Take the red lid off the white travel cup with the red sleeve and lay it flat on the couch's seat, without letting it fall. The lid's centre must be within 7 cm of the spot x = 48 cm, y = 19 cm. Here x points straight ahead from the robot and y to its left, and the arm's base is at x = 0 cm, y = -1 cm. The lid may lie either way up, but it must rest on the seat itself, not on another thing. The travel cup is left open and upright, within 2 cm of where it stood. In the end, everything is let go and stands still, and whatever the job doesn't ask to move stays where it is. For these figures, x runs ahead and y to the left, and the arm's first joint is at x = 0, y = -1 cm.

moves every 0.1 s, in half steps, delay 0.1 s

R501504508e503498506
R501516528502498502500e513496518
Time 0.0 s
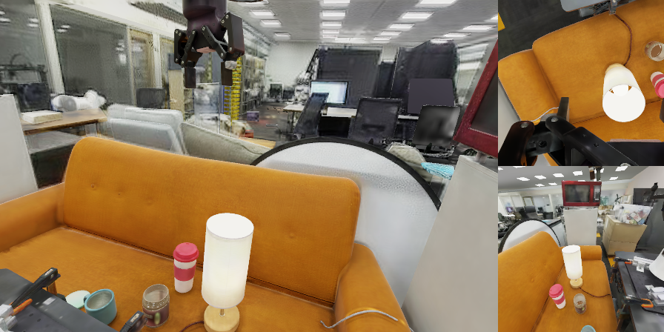C520 R480508367506599487422512561088e397441287

R503534562503494506500e530492539
R503560603505490507500e547488567
R502586642506488511500e564488596
R501612673506486513500e580492626
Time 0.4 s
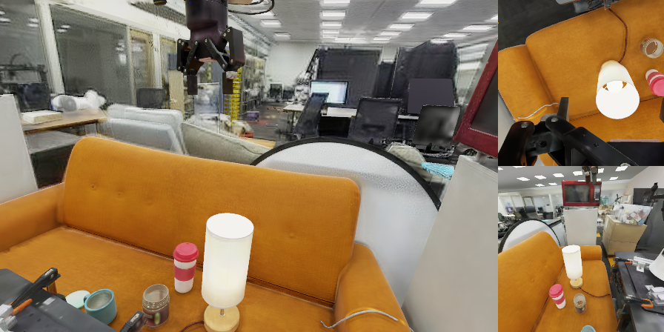C520 R480514375504599489420510559088e400441291

R495638696507486515500e587500655
R490664709507486517500e589516677
R480690713507488517500e587534696
R488640655504490511500e564532647
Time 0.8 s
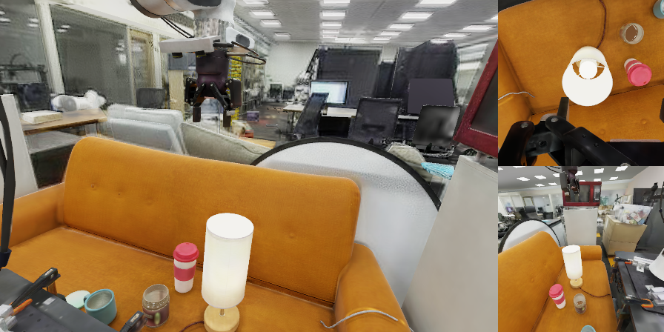C520 R477535402498600494416502554088e410441310

R481656650504492509500e555548653
R469676650506492509500e544566661
R454716657508494509500e535590679
R468670616505494505500e524576640
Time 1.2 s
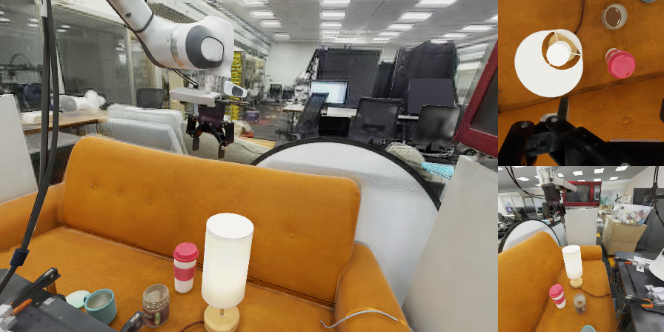C520 R471561424492600496414495551088e418447333

R466692604e517594645
R462706594e506612643
R451734586502496498500e495632647
R445754567499496494500e484650645
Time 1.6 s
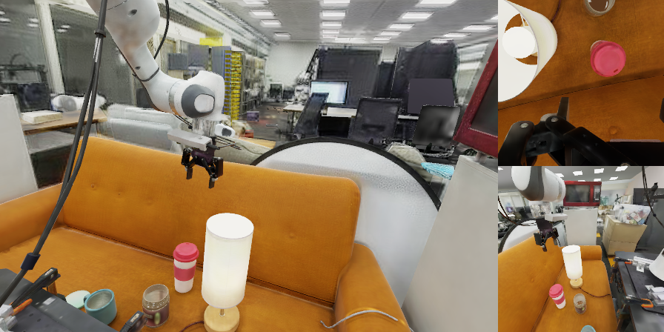C520 R462592438490599496414493550088e421461354

R449754546499496492500e474660633
R458736528500496490500e468656612
R472702513500496488500e465642588
R485664505500498488500e467622565
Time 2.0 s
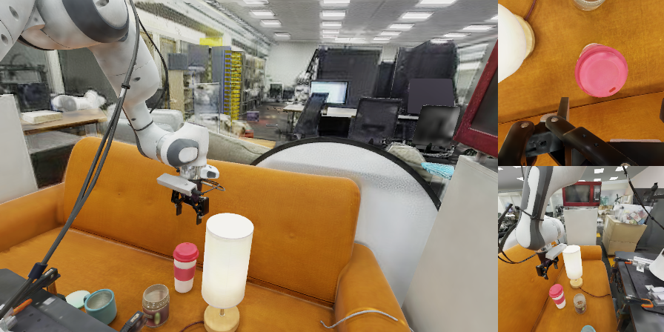C520 R451630442492600494413496549088e418481372

R492620503502498489500e471594544
R501576508502498491500e479564528
R508534513503498495500e486536515
R513508516
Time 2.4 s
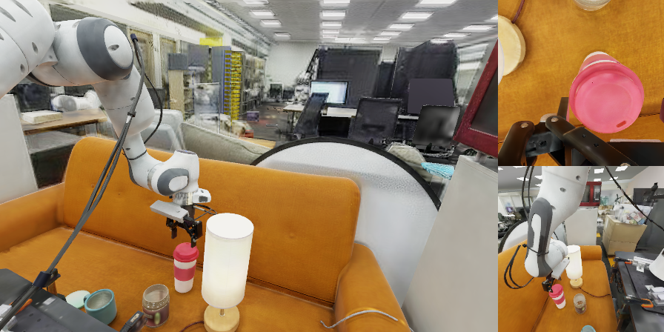C520 R447650440496600493413500549088e415495379

R513494516
R510492512
R506494509
R505496507
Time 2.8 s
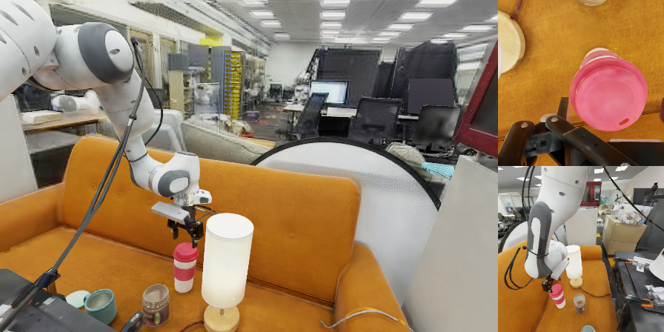C520 R448651441497600494413500549088e414497380

R503496506
hold
hold
hold
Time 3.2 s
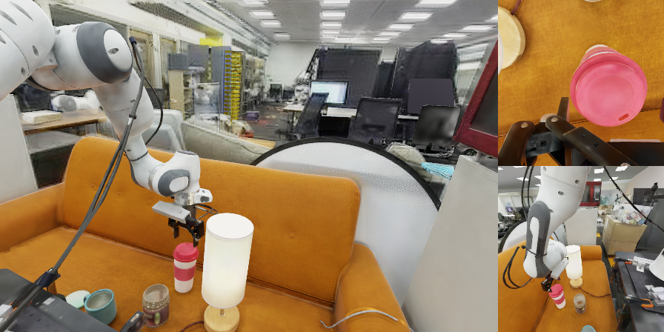C520 R449650442497600495413500549088e414497380

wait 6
R500506502
R499510506
R499514508
R500516510
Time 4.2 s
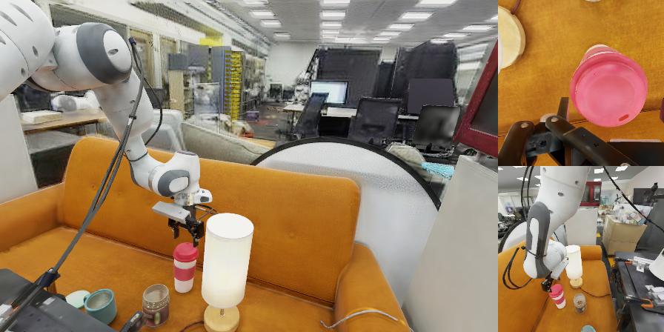C520 R449651442498600494412501548088e414497380

R499518508
R499520504
R498520502
R496520503
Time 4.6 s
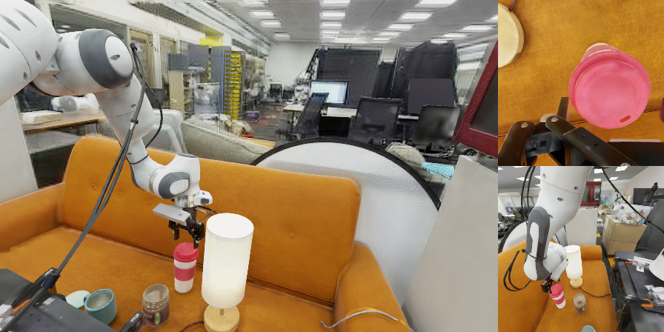C520 R449653442498600494412501548088e414500381

R496520503
R497520505
R497522505
R497522505
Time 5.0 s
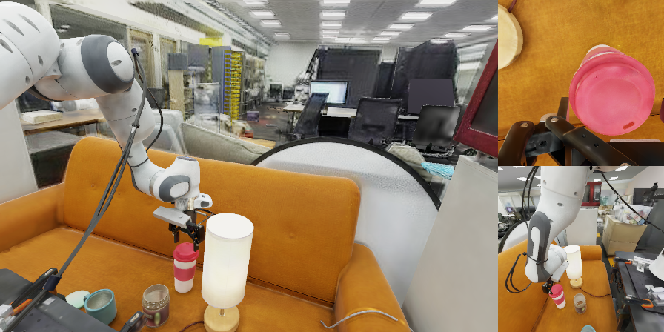C520 R449656442498600494412501548088e414502381

R497522505
R497522505
R497522507
R497522507
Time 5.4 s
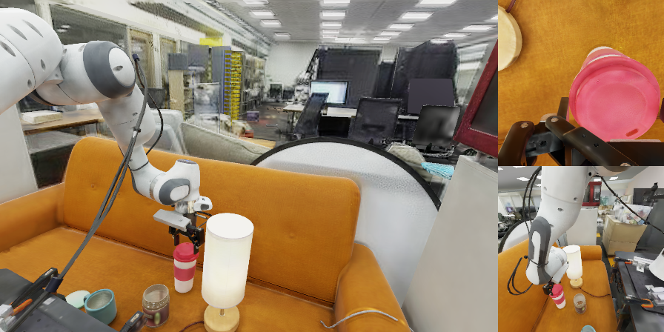C520 R449659442498600493412502548088e414505382

R497516507
R497510507
R498506509
R498502509
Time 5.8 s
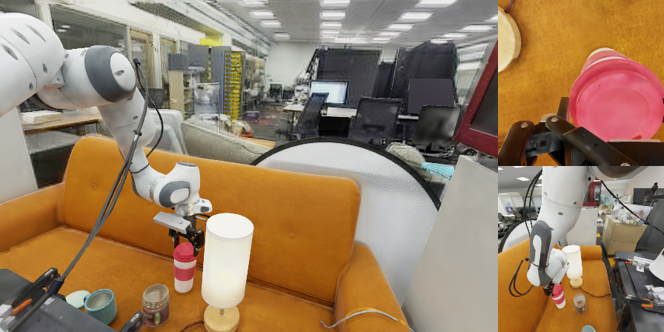C520 R449661441498600492412502548088e414506382

R498502509
R498502509
R497502507
R499502504
hold
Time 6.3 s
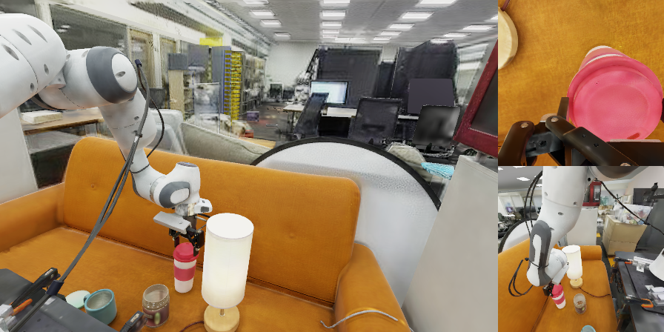C520 R449661442497600494412501548088e414506382

hold
hold
hold
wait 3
R500500498500498498460
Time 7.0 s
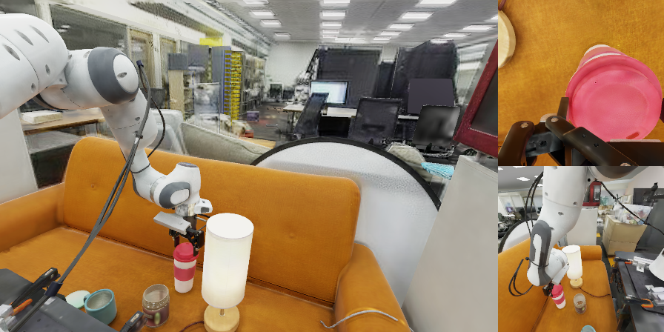C520 R449661443497600495413500549088e415507382

R500500498500498498460
R500500498500498498460
R500500498500498498460
R500500498500498498460
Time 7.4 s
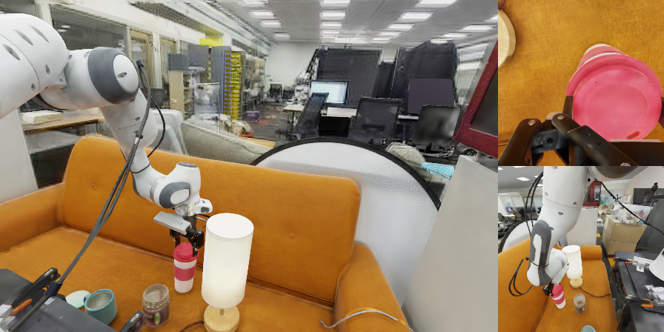C520 R449661443497600495413500549080e415507382

R500500498500498498460
hold
hold
R501500496
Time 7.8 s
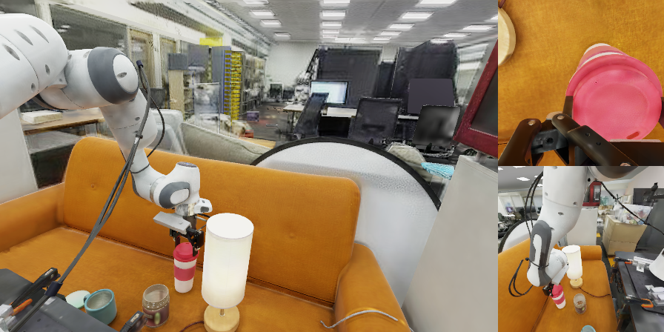C520 R449661443498600495412500548080e415506382

R501500496
R501484496
R502468498
R500446498
R500424498
R478408492
R456400482
R427420471496504503490
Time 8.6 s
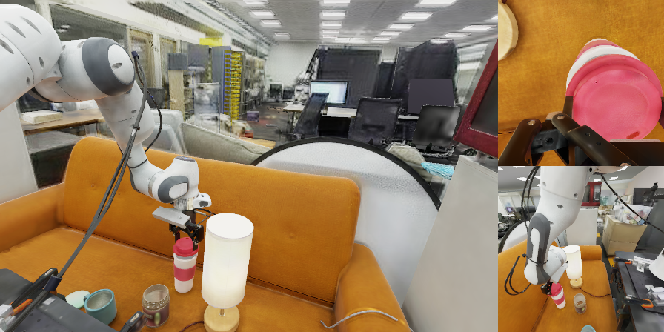C520 R448655445499600496412501547080e413502381

R412444461494504503490
R411464459496506503490
R414488463496506503490
R417506467498508502490
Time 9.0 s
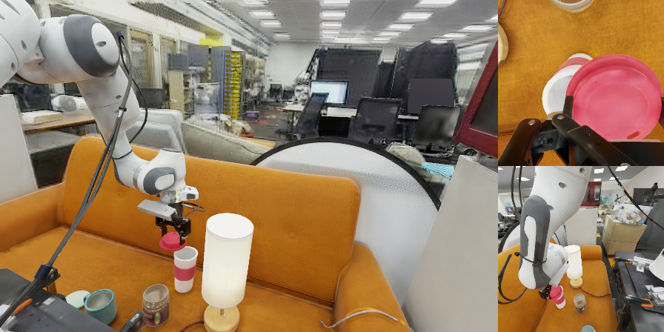C520 R436649441499600495411501545080e406494380

R422512472500508502490
R425524477500508502490
R427536481500508502490
R434544486500510502490
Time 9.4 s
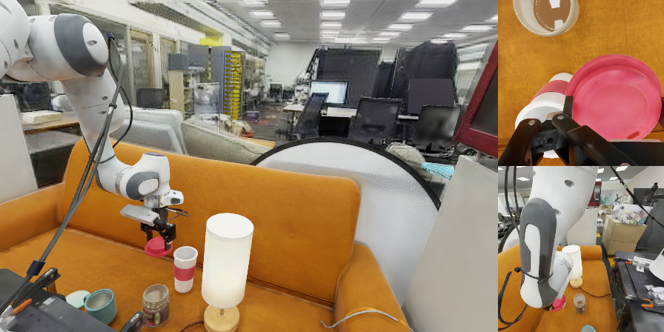C520 R424652437499600494411502545080e401494380

R439558489502510502490
R443568490502510502490
R450568495502508502490
R456576502502508502490
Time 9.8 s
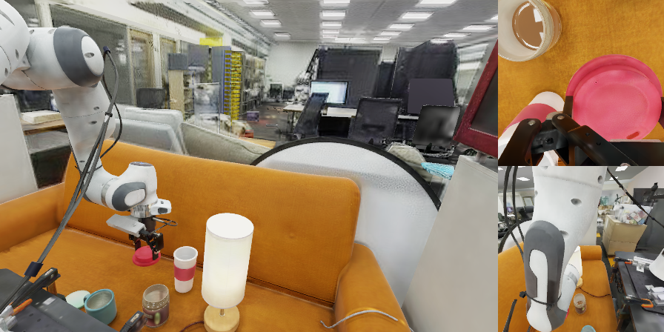C520 R414661433499600494411502545080e397499381

R461582509503508504490
R464582513503510504490
R470588514503510504490
R474592515502510502490
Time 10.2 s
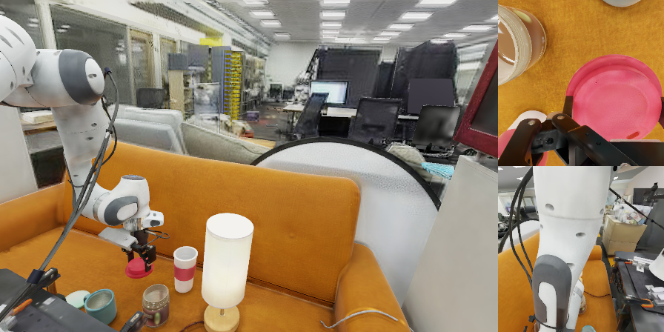C520 R409672431499600494411502545080e395508383

R477592518502508502490
R481584520502508502490
R486574521503508504490
R490560522503510504490
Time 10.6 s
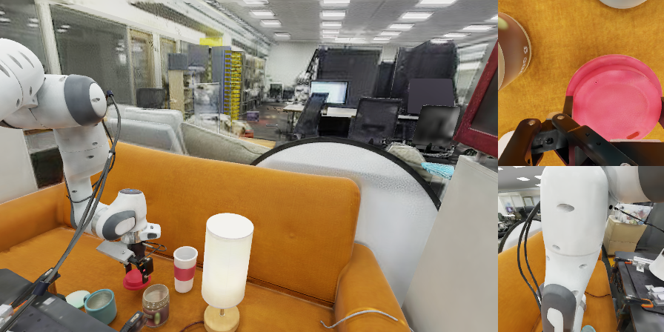C520 R406684430499600493410502545080e394520384

R492548524503510504490
R494536523503510504490
R494530521503510504490
R493526520503510504490
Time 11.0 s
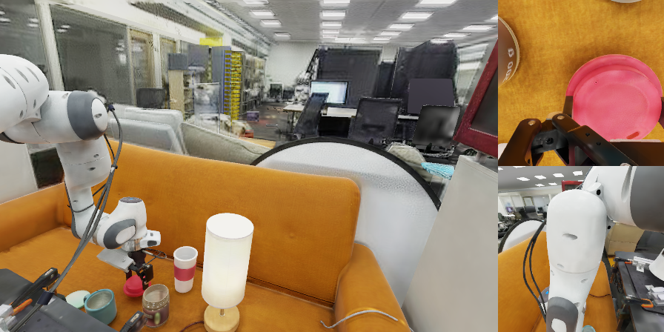C520 R406691430499600494411502545080e394527384

R495524517501508504490
R495522515501508504490
R495522515501508504490
R495518515501508504490
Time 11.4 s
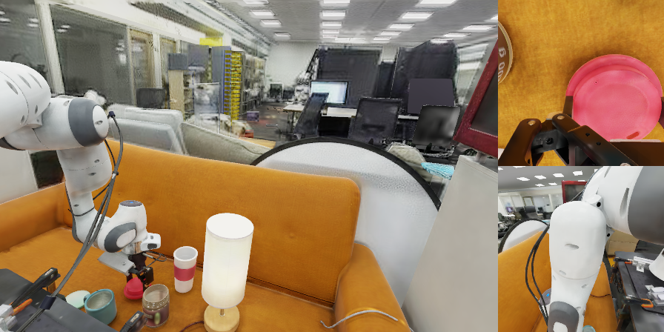C520 R405694431499600494411502545080e394530383

R494512513501510504490
R494508513501510504490
R496508513501508504490
R496508511501508504490
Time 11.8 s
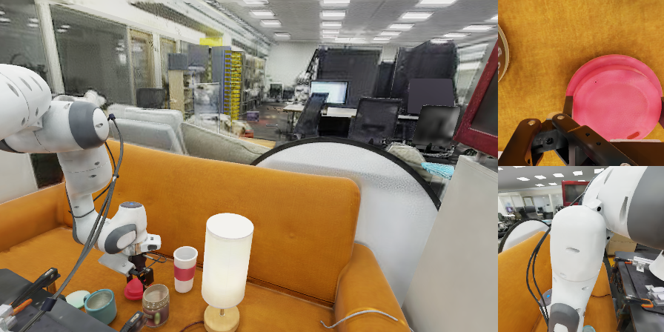C520 R405695431499600494411502545080e394532383

R496506511501508504490
R496506509501508504490
R497504507499506504490
R497504505
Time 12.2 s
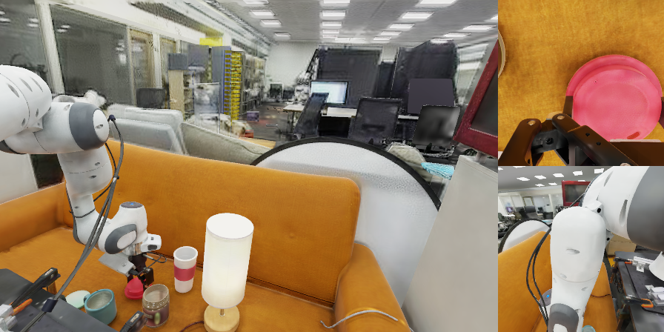C520 R405696432499600495412502547080e394532383

R496504503
R496504501
R496504499498502502514
R494504499498502502508
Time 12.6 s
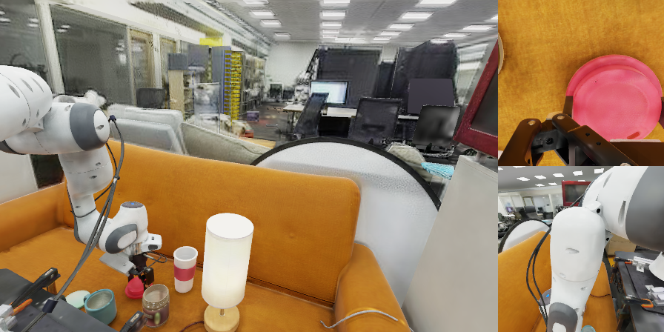C520 R405696433499600495412501548080e394533383

R496504499498502502508
R496504499
hold
R498496500
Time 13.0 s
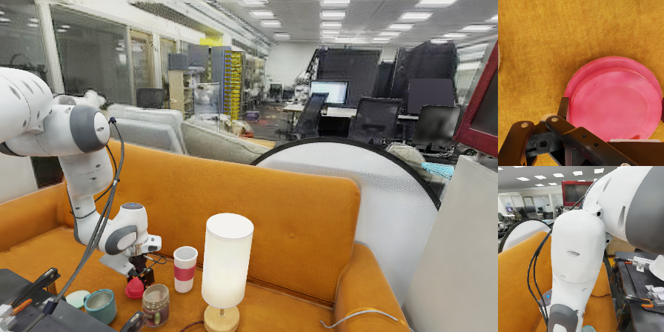C520 R405697433498600495412501548088e394534383

R498494500
R498494498
R500494498
R500494498
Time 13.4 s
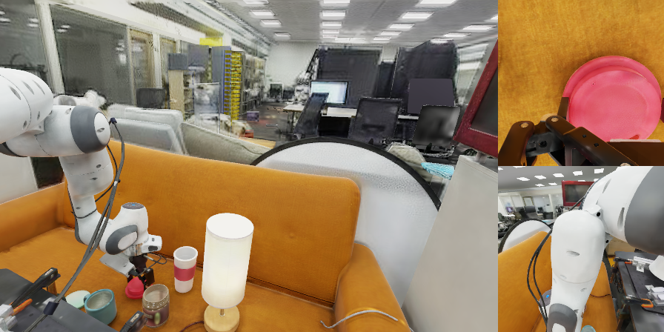C520 R405697433498600495412501548088e394533383

R500494498
R500476498
R500458498
R499422496
R501392492
R499360486
R501338482
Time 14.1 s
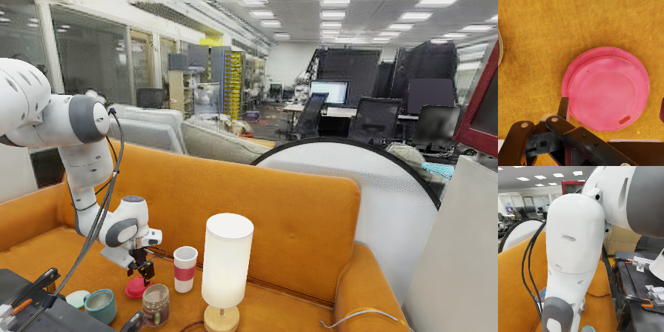C520 R405689435497600496413500549088e394526384

R502334475
R502336469496496499500
R504382465495494497500
R506426464495494497500
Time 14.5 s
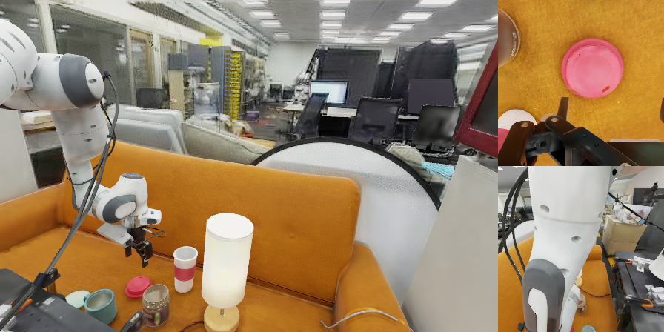C520 R404668437496600496414498551088e394508383

R508464466495494497500
R511486472497494494500
R512494479499494494500
R512494486499494494500
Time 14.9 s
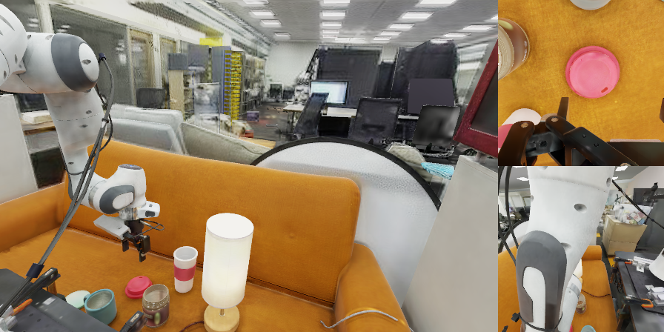C520 R404662434495600495414499551088e394500381

R509492494501494496500
R504492499
R502492502
R503496504
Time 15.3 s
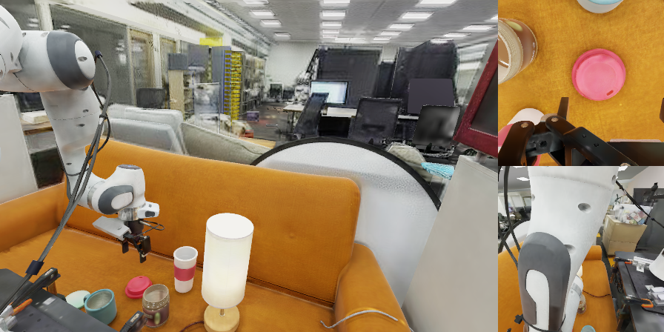C520 R404662432497600494412501548088e392499381

R503500504
R503502504
R500504502
R500504502
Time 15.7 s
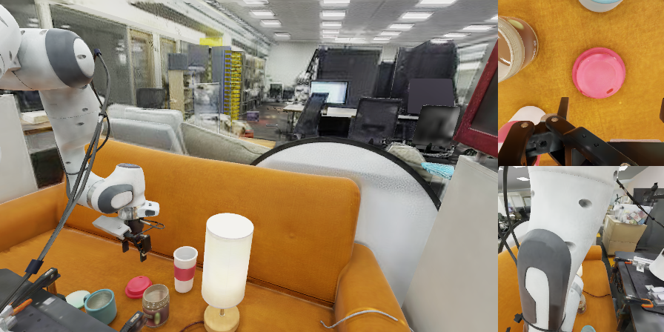C520 R405661432498600494412501548088e392499380

R498504502
R498504502
R498504500
R498504500
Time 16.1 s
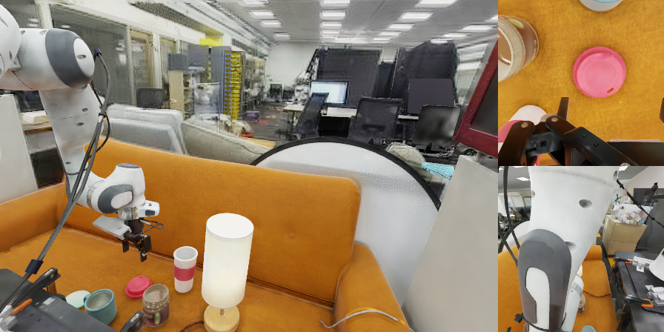C520 R405661433498600495412501548088e392499380

R498504500
R498504500
R498504500
R498504500
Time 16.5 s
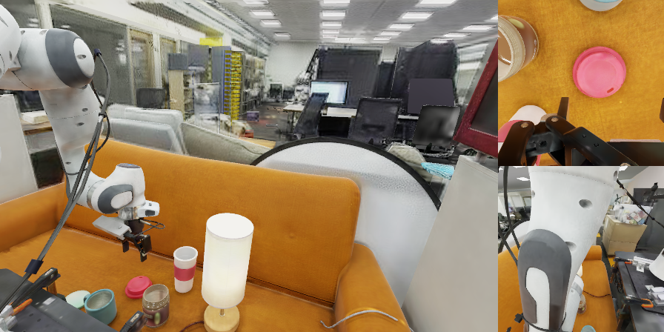C520 R405661433498600495412501548088e392499380

R498504500
hold
hold
hold
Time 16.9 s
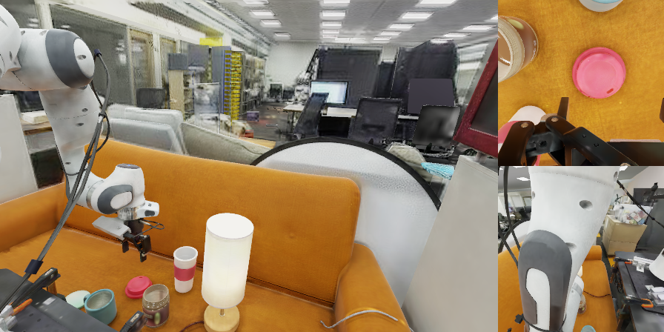C520 R405661432498600495412501548088e392499381

hold
hold
hold
hold
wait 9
done
